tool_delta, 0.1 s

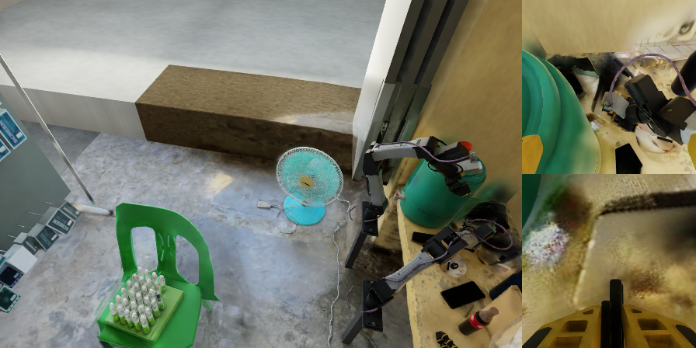R 986 1316 786, 33 78 54, 85 0 -53, 13. L 835 924 821, 81 56 -17, -22 2 -98, 94. Camera 1328, 0 73 69, 100 0 0

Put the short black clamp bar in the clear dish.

R516501485501499502487 L500500500
